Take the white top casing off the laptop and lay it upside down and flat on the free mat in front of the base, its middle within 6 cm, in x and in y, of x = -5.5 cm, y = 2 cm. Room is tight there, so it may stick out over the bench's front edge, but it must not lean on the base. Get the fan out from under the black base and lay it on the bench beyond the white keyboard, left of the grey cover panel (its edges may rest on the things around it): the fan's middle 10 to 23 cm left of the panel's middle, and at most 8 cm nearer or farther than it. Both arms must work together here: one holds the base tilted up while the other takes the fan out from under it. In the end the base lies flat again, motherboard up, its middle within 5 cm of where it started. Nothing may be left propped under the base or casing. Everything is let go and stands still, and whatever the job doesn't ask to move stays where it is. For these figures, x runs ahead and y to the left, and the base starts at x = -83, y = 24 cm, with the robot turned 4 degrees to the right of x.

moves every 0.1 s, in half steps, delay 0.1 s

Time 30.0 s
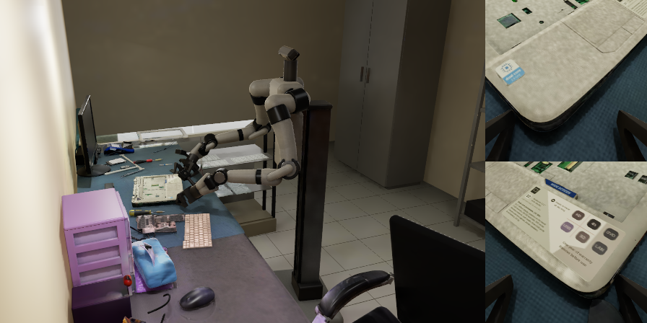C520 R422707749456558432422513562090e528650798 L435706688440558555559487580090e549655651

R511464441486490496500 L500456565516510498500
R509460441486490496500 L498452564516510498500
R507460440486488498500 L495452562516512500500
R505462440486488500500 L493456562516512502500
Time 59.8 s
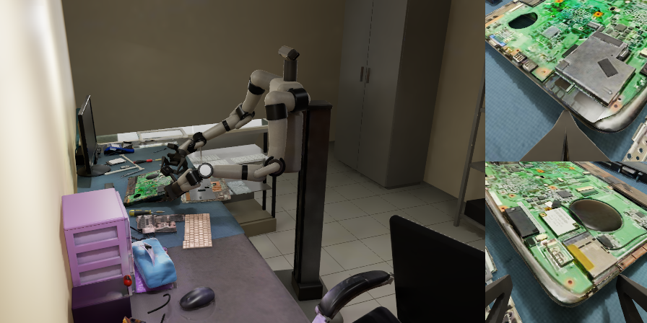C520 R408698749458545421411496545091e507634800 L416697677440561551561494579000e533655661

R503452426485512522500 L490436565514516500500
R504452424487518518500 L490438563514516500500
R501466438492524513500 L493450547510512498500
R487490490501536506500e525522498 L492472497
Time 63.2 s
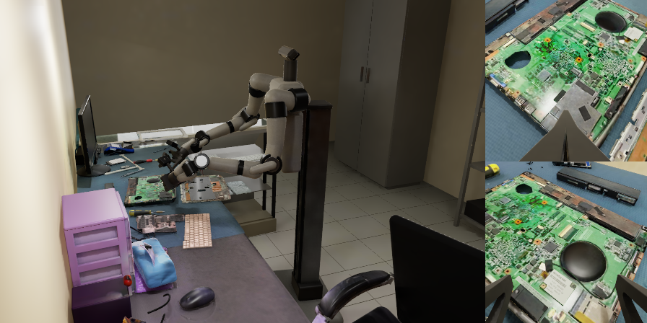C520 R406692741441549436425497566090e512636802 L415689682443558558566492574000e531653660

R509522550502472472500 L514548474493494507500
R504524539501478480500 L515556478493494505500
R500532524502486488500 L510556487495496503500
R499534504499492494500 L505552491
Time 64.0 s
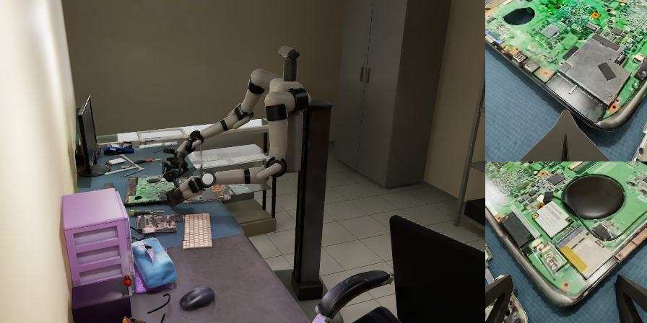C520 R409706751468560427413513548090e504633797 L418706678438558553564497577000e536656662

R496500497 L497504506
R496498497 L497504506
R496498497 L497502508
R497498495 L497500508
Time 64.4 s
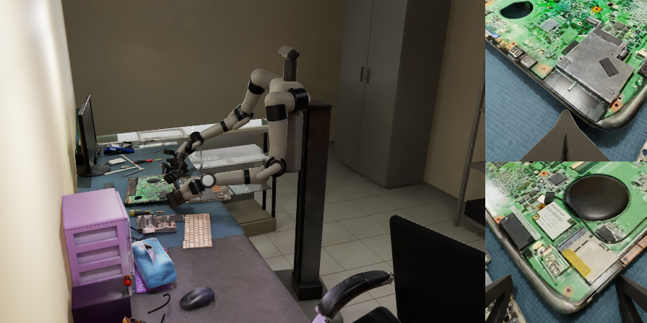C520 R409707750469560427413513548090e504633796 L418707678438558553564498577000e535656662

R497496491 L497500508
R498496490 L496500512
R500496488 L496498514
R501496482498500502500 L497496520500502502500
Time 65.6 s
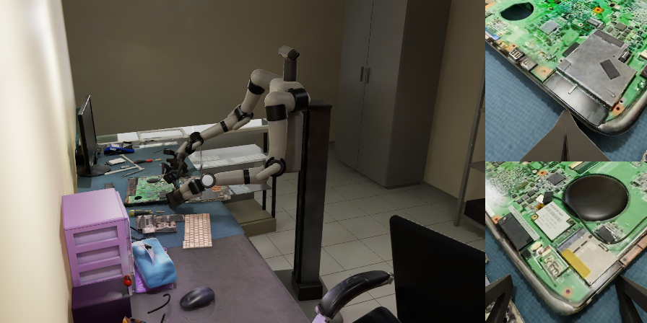C520 R409707750468560427413512549090e504633796 L417707678437558552563499577000e535656663

R513480427486488502500 L497482562510510503500
R513480427486488502500 L497484560510510503500
R513480427486488502500 L497484560510510503500
R513480427486488502500 L497482562510510503500
R513480427486488502500 L497482560510510503500
R513480427486488502500 L497482560510510503500
R513480427486488502500 L499484561510510503500
R513480427486488502500 L499484561510510503500
R513478427486488502500 L497480560510510503500
R513474427486486502500 L497478560510510503500
R513466427484484502500 L497470562510510501500
R513458427483482504500 L497460562510510501500
R513450429483480508500 L494450564512512504500
R510444431480480511500 L492442568512514504500
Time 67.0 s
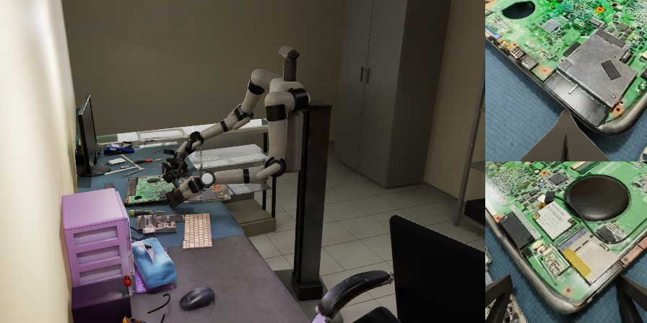C520 R409706750469560426413512547091e504633797 L417706678438559551562498578000e535656663

R510446433477480521500 L494440568512514502500
R510446433476478527500 L492438570512516502500
R512452435478480527500 L492442568512516502500
R511456437480480527500 L494446568512516502500
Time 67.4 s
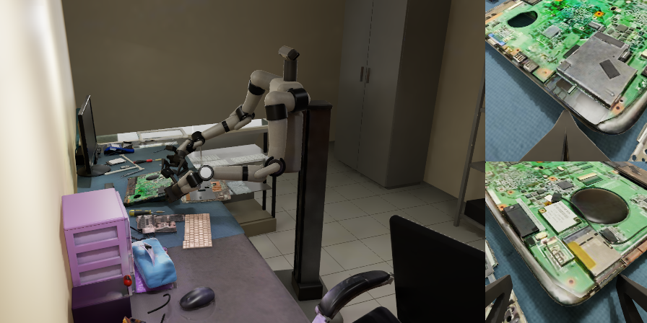C520 R409701750465552422410504543091e506634798 L416700678439560551562496579000e534656662

R511462437483482522500 L496450570512516502500
R513468437483484516500 L497458572512516504500
R511470437486486510500 L497466570512516504500
R513474437489486506500 L499470571514516504500
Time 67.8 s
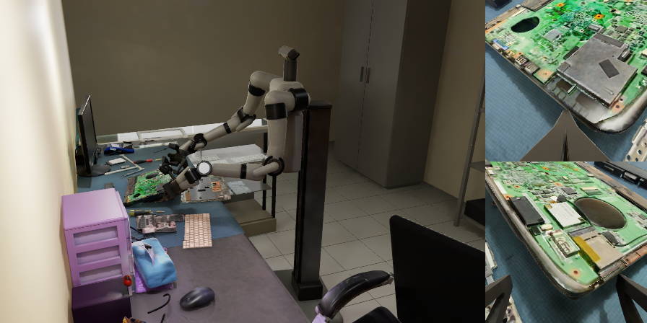C520 R409699750462545419409496540091e508636798 L416697677440561551562495579000e533655661

R511474437489486504500 L499472571514514504500
R511474437489486504500 L499472571513514506500
R513474437489486504500 L499472571511514506500
R513474437489486504500 L499472571511514506500
R513474437489486504500 L498472570511514506500
R513474437489486504500 L498472570511514506500
R512472435489488506500 L498470570511514506500
R510470435489492508500 L498466570512516504500
R506464430488500510500 L496460570514516504500
R503458428488506512500 L494454570514516502500
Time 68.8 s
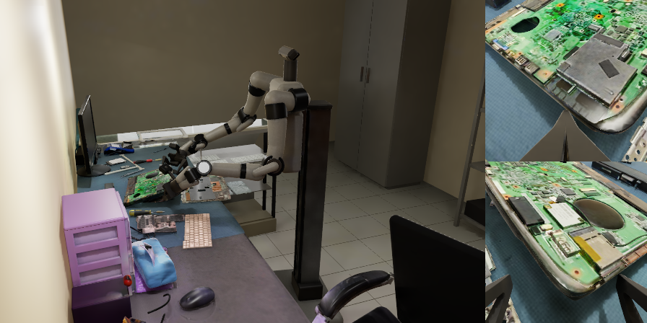C520 R408698750457544421411493544091e509637799 L415696678441562552562494578000e532654660

R501454425485512516500 L492448568512514502500
R501452423485516518500 L490444567512514502500
R501456423488520514500 L490446567512516502500
R503458426488520512500 L490450567512516500500
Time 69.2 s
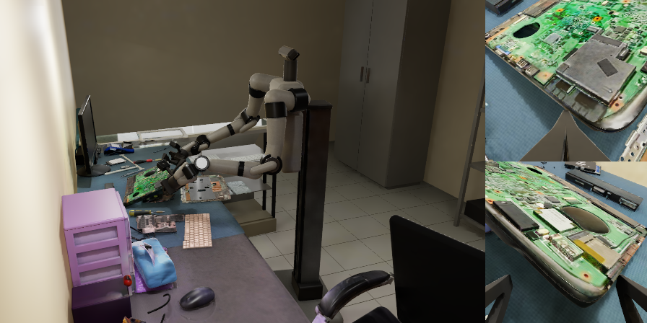C520 R405694748441539429420487559091e513639800 L414692677442563552561492579000e531653660

R501458427490520513500 L492452568512516502500
R497460429490520511500 L492456570512516502500
R502466432491506507500 L496464568512516502500
R504468432491504507500 L496464568512516504500
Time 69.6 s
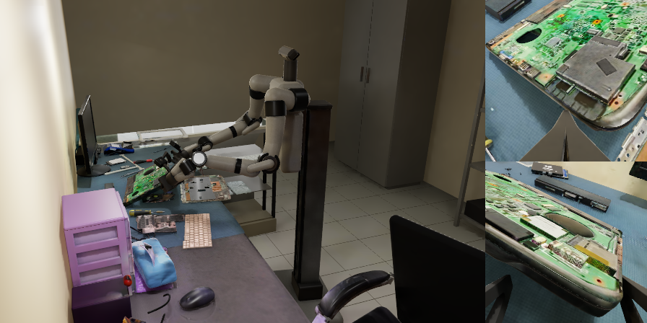C520 R402692746425536444436482575091e516642799 L413688677444564552561490578000e528651659

R502468432493506507500 L496466568514516502500
R502468430493510507500 L496464566512514502500
R502468430491508507500 L494464566512514502500
R501468429491508507500 L494464566512514504500
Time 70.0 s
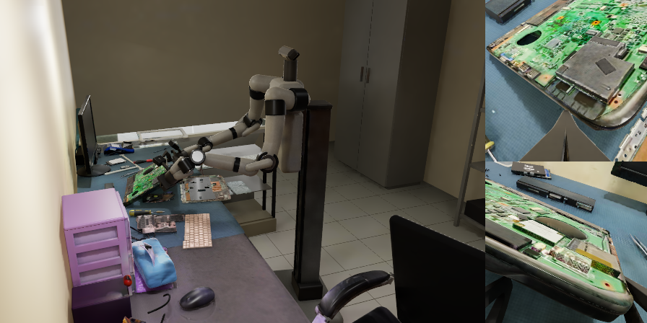C520 R400690745417535457449479583091e516644796 L412687677445564553562489578000e527650658

R504470432491502505500 L496466566512514504500
R508472432491496505500 L498468566512514504500
R508472432491494505500e506518473 L498468566512514504500
R508474434489492504500e506518475 L498470566512516504500
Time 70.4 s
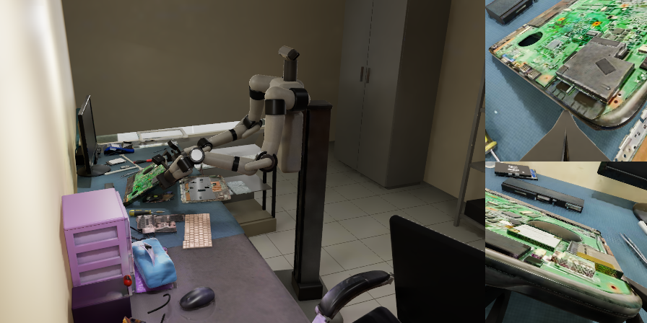C520 R399690744413535465456477587091e516646794 L411686677445565553561488578000e526650658

R510472435487490504500 L498470568511516506500
R512474435489488504500 L498472568511516506500
R512474435489488504500 L500472569511516506500
R512474435489488504500 L500472569511516506500
R511474437489488504500 L500472569511516506500
R512474435489486504500 L498470568511516506500
R511474437489486504500 L500472569511516506500
R511474439489488504500 L500474565511514506500
R511474443489488504500 L499474563512514504500
R507472451491490505500 L500478553510512503500
R506472460493492507500 L499482544508510503500
R502470472493494507500e510512487 L501486533506508503500
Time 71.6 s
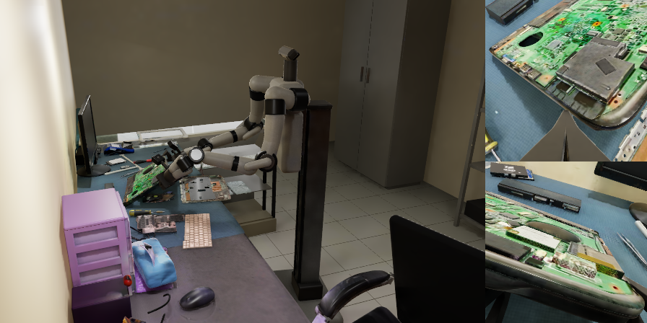C520 R399690744412534466457477587091e517648792 L411686677445565553561488578000e526649658

R498468484495498509500e512514488 L501492522504506503500
R494466487501498508500 L502494512502504500500
R489464494509498509500 L502498500500502500500
R485456494517494511500 L503498492
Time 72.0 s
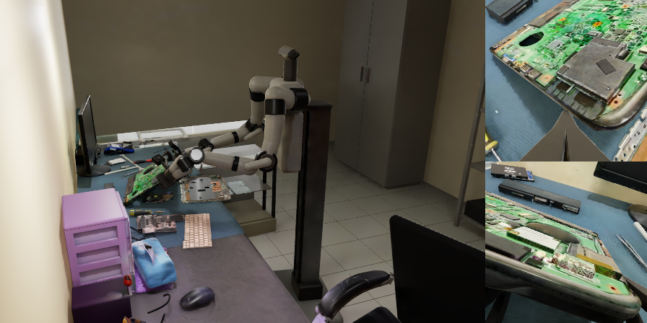C520 R399689744412533466457475587091e519649792 L411686677445565553561488578000e526649658

R481454491525490510500 L504498486
R479454493531490509500e481480507 L504496484
R477450492533490509500e479480505 L505498479
R479452489531488507500 L511498479498500502514
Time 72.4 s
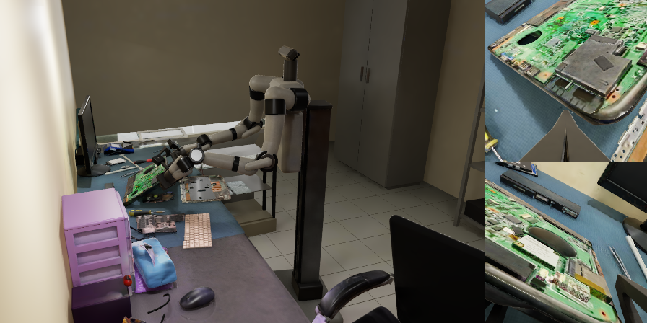C520 R397684743413538468452456576090e515645794 L412685675446564554562487577000e527649656

R480454487534486505500 L518498487498500502507
R480456485534486505500 L527500494500502500510
R478454483532484505500 L537506495
R478454483532484505493 L543506494498500498513
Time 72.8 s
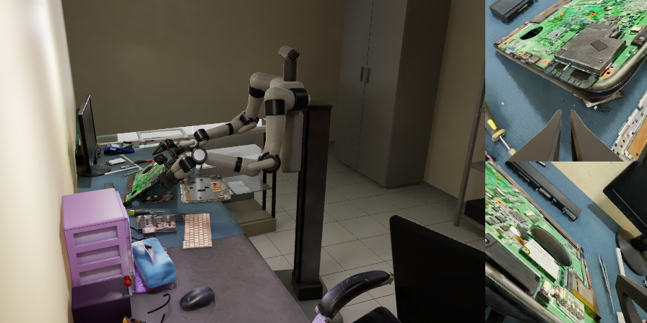C520 R396680741416545469446441561090e510640795 L415684673446564554563488577009e529650655

R478456485534484503493 L543504496498500500510
R480460485534486503492 L540506500500498500515
R480460487532484503500 L538508500500496502510
R478462485532482503492 L530508502499492506515
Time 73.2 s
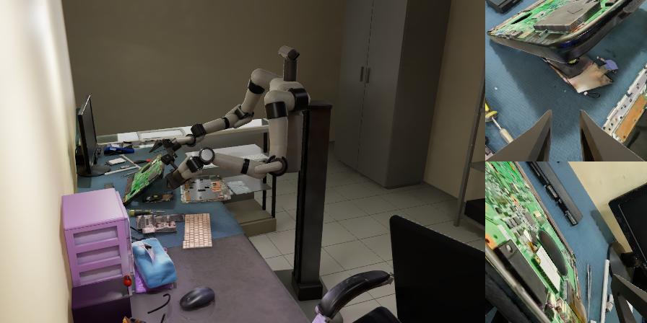C520 R393676738420553471440430539081e504632796 L422684673445564554563489577026e537653654

R478466487532482501494 L524510502501490510510
R478466487530484500489 L516510502500486514515
R480468485531482498492 L511510508500484516511
R478468485529482498487 L506508511499484518516
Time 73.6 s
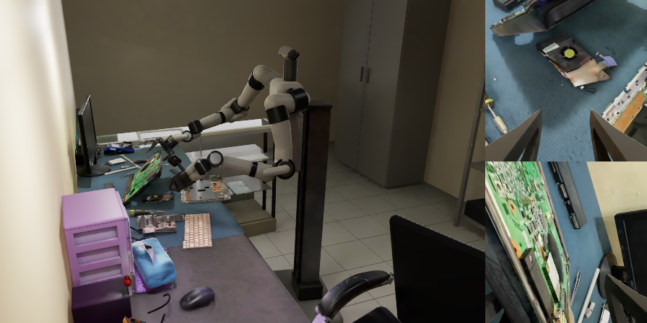C520 R392674735426563475434426510066e497623795 L427686674436559550557493582047e545658658

R478466485526482500492 L507508509500484516510
R478466485520484499486 L504508511500484512515
R482470487517488496490 L500506514499484510510
R483472491511492494483 L496504516499486508515
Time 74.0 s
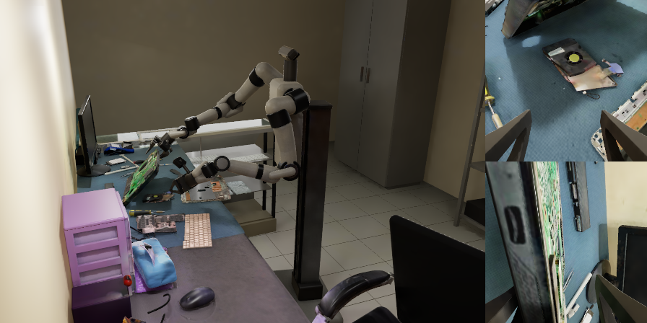C520 R390673733432570478430430492048e493617793 L427688674426553542548498588065e550662665

R483474493507494493489 L497504522501488506510
R482476497505496493483 L495504518499488504514
R482478495503498492489 L493504519499488504510
R482478495503498492482 L493504521500486502510
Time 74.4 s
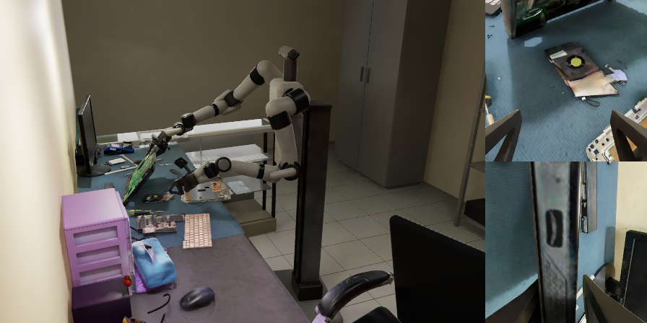C520 R389672732439577480424436486025e490613790 L426688679422551536542499591083e552663671

R483476493501498494488 L493506517500486502505
R487480494501498496493 L498508516500490500500
R489482494500498498487 L498510512498492500500
R488484496501498496487 L496510512498492500500
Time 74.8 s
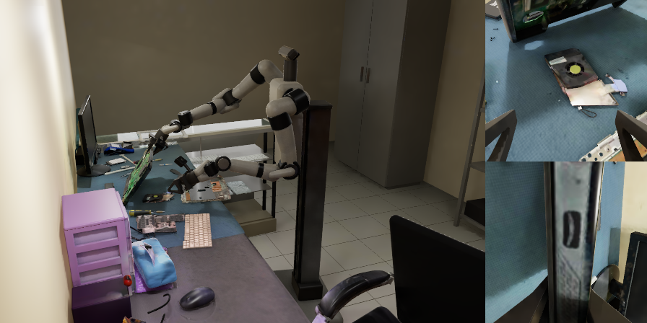C520 R387671732443580481421440485021e488612788 L425689681419550532536499593087e551664675

R490486497499498496487 L496510514500490500500
R493486495 L499508510500492500500
R494488497500500498490 L499506510500494500500
R495488495 L499504504
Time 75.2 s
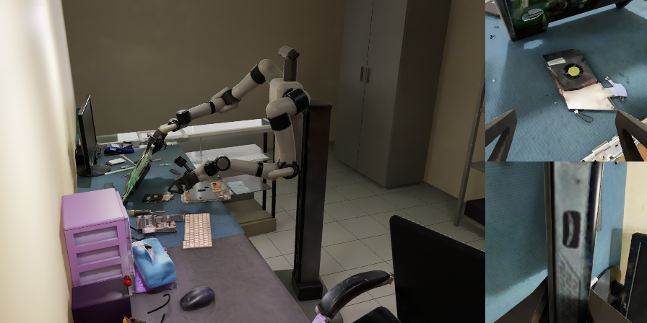C520 R386670732445581481420442485021e488611787 L424690683418550528532499595087e551664678

R495490495 L501502504
R496490497
R496490497
R496492499
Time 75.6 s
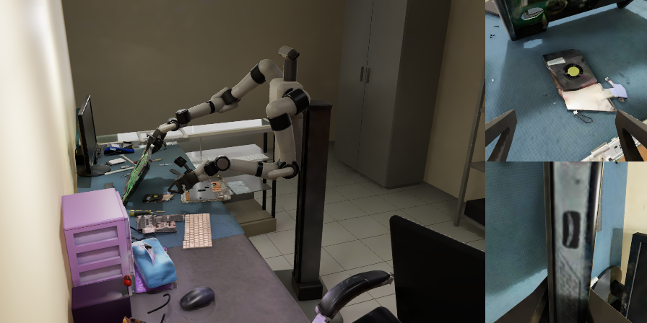C520 R386670732446582481419443485021e487610786 L424690684418550528531499595087e551664678

R496492499
R498492500
R498494500
R498494502
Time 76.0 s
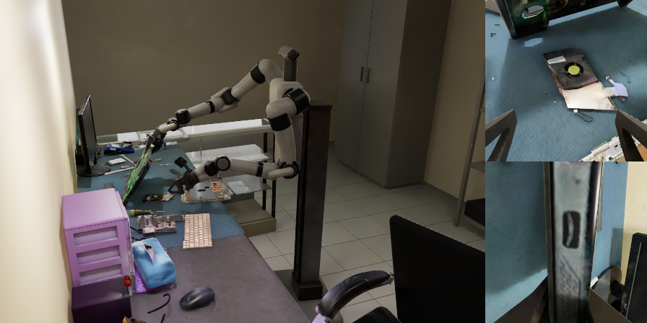C520 R386670732446582481419443485021e487610786 L424690684418550527531499595087e551664678

R498494502
R498494502 L492502503500498500500
R498496502 L483504504498498498500
R498496502 L464512513499496496500
R498496502 L443510514499492496500
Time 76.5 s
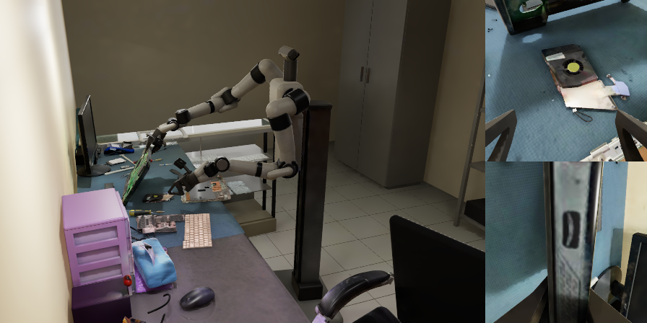C520 R386670732446582481419443485021e487610786 L422694685418552525528499596087e547663680

R498496500 L432512522499490496500
R500496500 L428510522499490496500
R500496502 L447502516500494500500
L454500513500488500500
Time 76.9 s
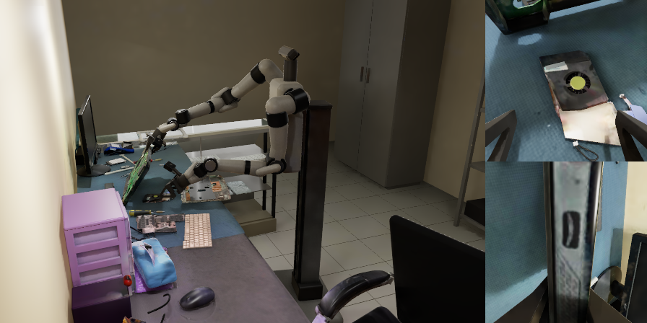C520 R386670732446582481419443485021e487610786 L412698689419555520523499597087e537661684

R500496498 L458508512498482498500
R500496498 L467508515500486498500
R500496498 L472498512502480502500
R500496498 L477506505500474502500
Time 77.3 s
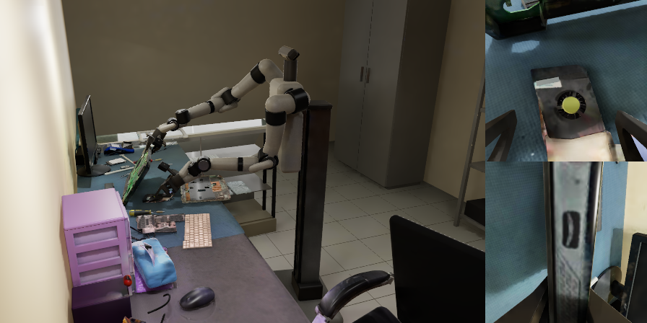C520 R386670732446582481419443485021e487610786 L405701692418556511513499599087e529657690

R500496498 L484508512500480500500
R500496498 L489506508502482500500
L492506501500482500500
L493506505500484500500
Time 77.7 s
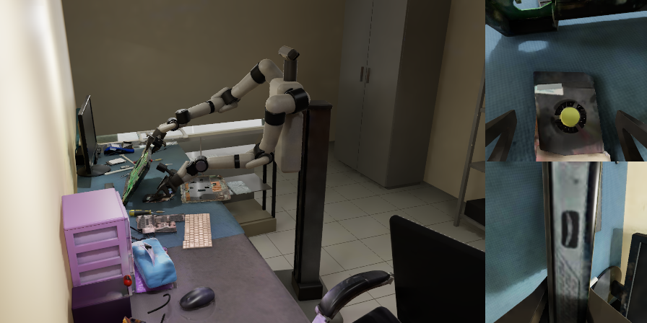C520 R386670732446582481419443485021e487610786 L402703694417556499498500600087e525654696

L491506505502490500500
L492508501502492500500
L492506497
L492502497
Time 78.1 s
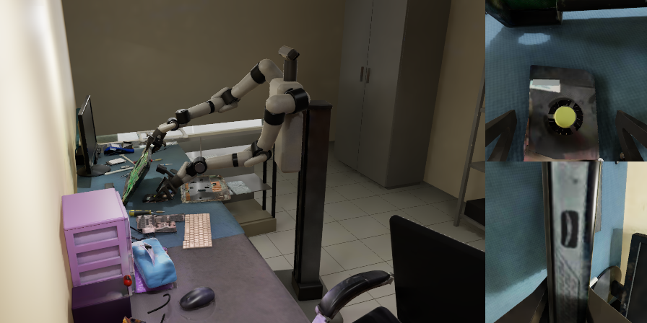C520 R386670732446582481419443485021e487610786 L402706695418557493491499600087e522652699

L493498495498498502480
L495498493498498500480
L496496497500500500460
L497496495500500500460
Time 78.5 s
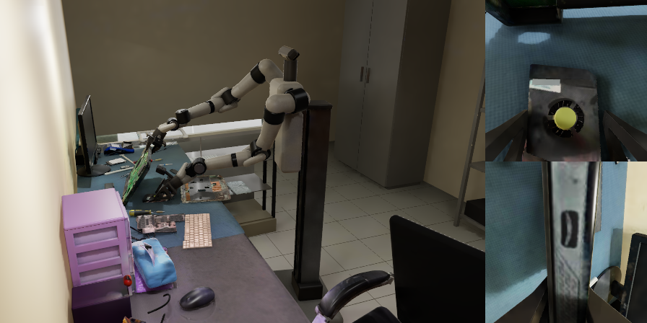C520 R386670732446582481419443485021e487610786 L401706695418556492490500600062e521652699

L496496497500500500465
L498496498500500500465
L498496498500500500465
L498496498
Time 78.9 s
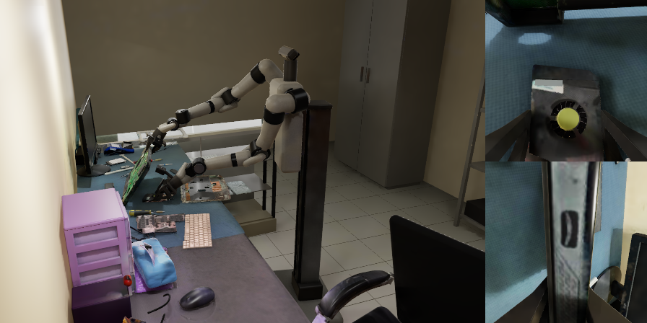C520 R386670732446582481419443485021e487610786 L401706694418556492490500600059e521651699

hold
L498496498
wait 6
L500494498500504500490
L501490496
L504482488500510500490
L508478489502516500490
L517472470502522500490
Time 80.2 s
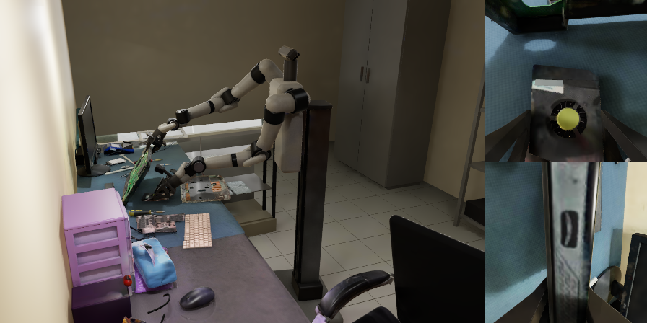C520 R386670732446582481419443485021e487610786 L400703692417556495494500600059e523653697

L528476460500524498490
L535478444498520498490
R502500500500500502490 L537480445500516500490
L530486458500512500490
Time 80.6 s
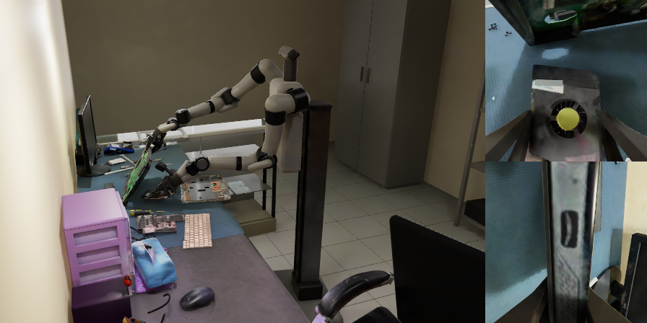C520 R386670732446582481419443485021e487610787 L405696682417555508510500600059e529657688

R506504501499498506490 L529492454500506498490
R508506503499498508490 L529492444
R510506503497500510490 L528488437
R509506505497500510490 L527490439
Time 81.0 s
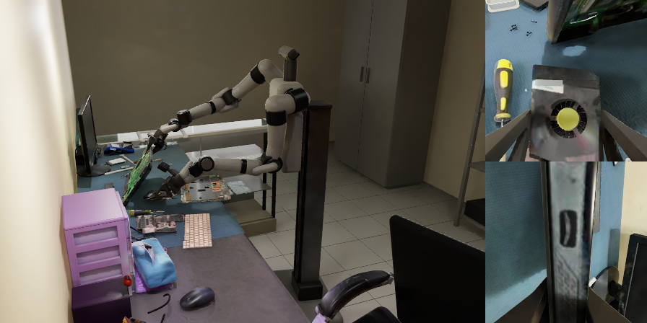C520 R387671732443580480421440484021e488611788 L409693672417556510512500599059e534660682

R511508506498500514490 L527494439500496498490
R511506506498500514490 L528494431500492498490
R515510506497502518490 L528494437
R517512509497502520490 L526494435502496498490
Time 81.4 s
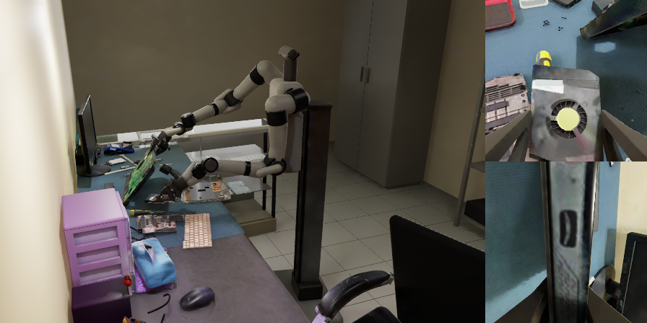C520 R390673733438575479426434486021e491614792 L414691659417556507508500600059e537661678

R515512506497500520490 L525496443
R519518511496500524490 L524496447500498500490
R525526510495500532490 L525498443500498500490
R521520507496500524490 L521502455
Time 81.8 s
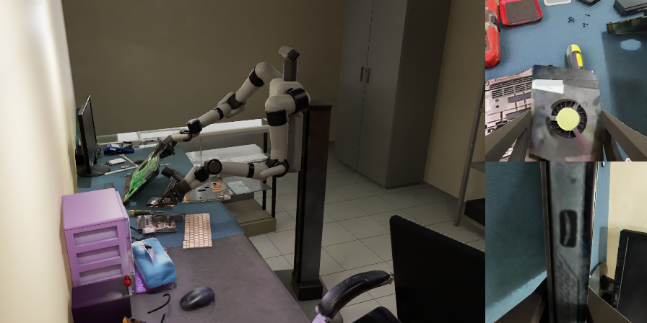C520 R394677734428565477436424488021e495618795 L418690646417556504505500600059e539661674

R521522509496500524490 L518498458502498500490
R523524507496500530490 L519494452502498500490
R520522503497500522490 L514494460
R516518500500500516490 L516496458500496502490
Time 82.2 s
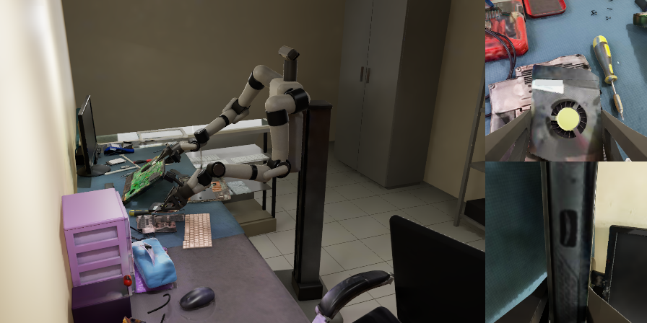C520 R398683735418552475449415491021e500625797 L422691635418557501501500600059e540661671

R506506501499498520490 L517496454502496502490
R508508501498500514490 L514498460e507496481
R503496494501498508514 L514498460500496500490e507494479
R497486493503498507510 L516496450500492500490
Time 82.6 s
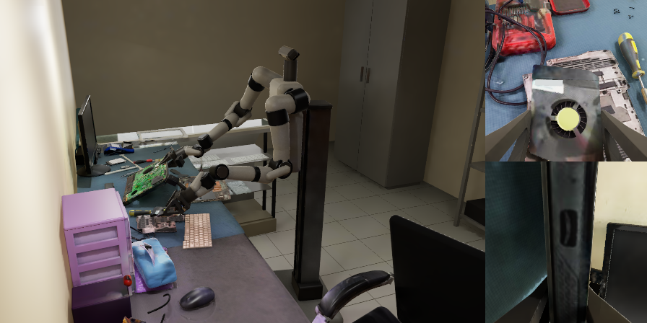C520 R400685736414545475456411491021e502628797 L425690626417556500499499600059e542660668

R497486493501498504508 L512496457500494500490
R501492494502498502515 L515496454500492500490
R501494492504498501515 L516496450500490500490
R503498494504498501509 L512496459500492500490
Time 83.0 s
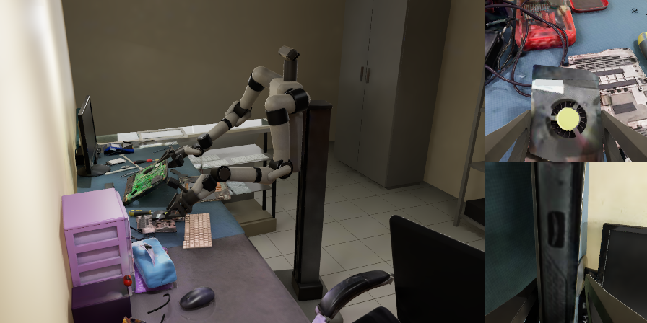C520 R400684736414544475457410490040e502628797 L428690617418557494492500600059e542660666

R508512497505500495506 L512496459500492500490
R514524498505500491505 L516496450502488500490
R514522498503498492500 L514496458500490502490
R516528500503498490500 L511496465500492502490
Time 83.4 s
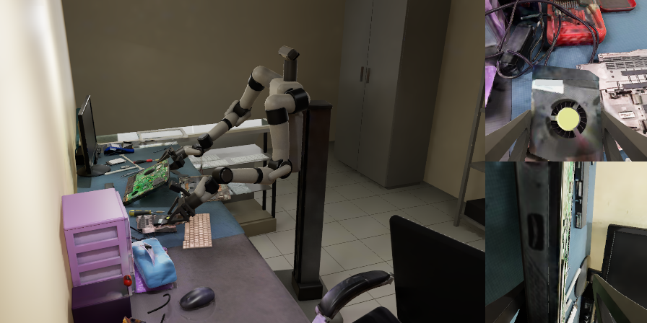C520 R401686736415547476454412487050e502628797 L432689604419557486483500599059e541659664

R522544503504500486500 L508500471500492500490
R526556504505500482500 L508500473500492500490
R526560504505500481500 L505496481500494500490
R523554506505500482500 L499498494
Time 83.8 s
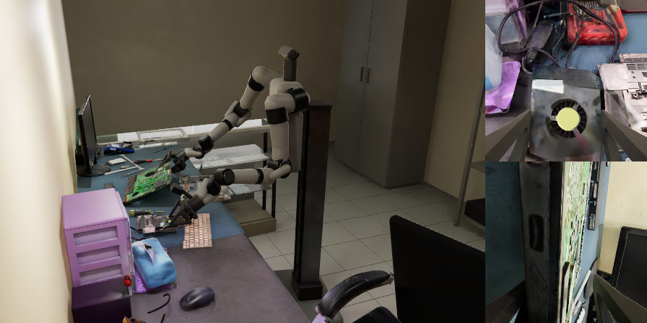C520 R403692736419553477449415485050e502628796 L433689601419557483480500598059e540659664

R521546505504500486500 L501498496
R523540506503500490500
R525538506503500492500
R527532508501500494500
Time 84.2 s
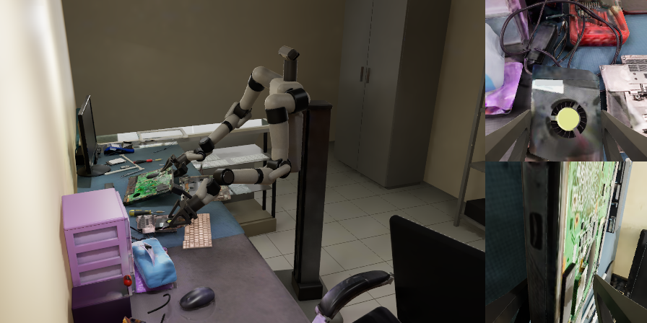C520 R406698736422559478444419484050e502629796 L433689600419557483479500598059e540658663

R527526510
R527516508
R527510506
R527502508
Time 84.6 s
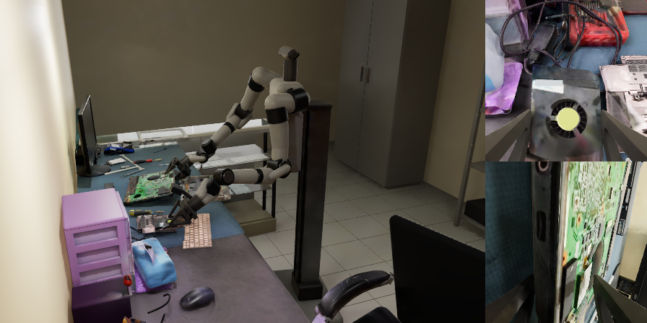C520 R410701736423560477443420483050e504630797 L433689600419556483479500598059e540658663

R529496510
R534482519500502498500
R537474526496504499500
R538470546492506501500
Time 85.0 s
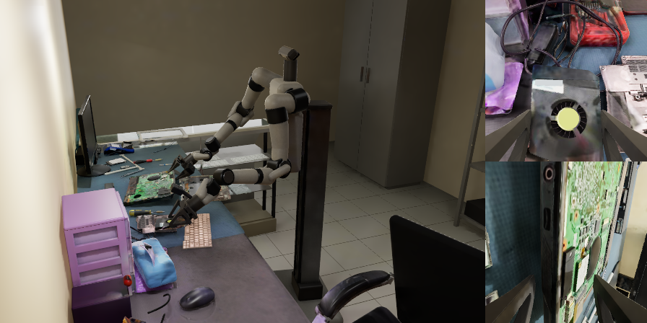C520 R415697737423559476443420485051e506627801 L433689600419556483479500598059e540658663

R539474562488510498500
R539496562493510495500
R541504563489508494500
R543498567484510496500
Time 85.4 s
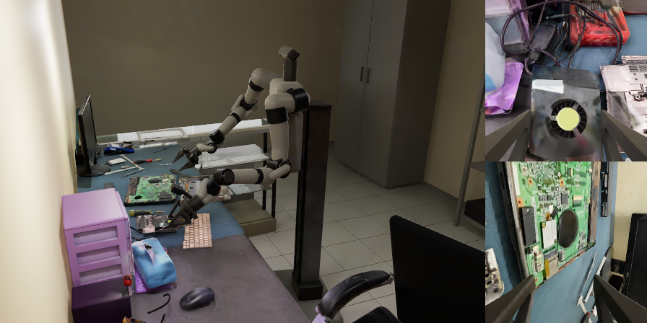C520 R419688745421555475444417495051e511621810 L433689600419556483479500598059e540658663

R540494571484510498500
R532508553493506495500e536488530
R530510541493506495500e533494525
R533512535491504493500
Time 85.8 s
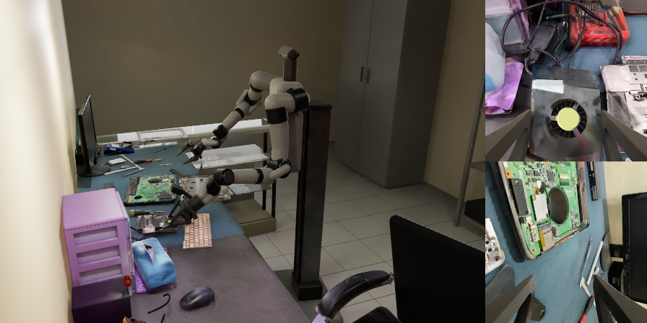C520 R422683756418551473446416506051e517616817 L433689600419556483479500598059e540658663

R537514534491504493500
R527512538497506495500
R520506527496504497500
R519510521495502495500e521500511
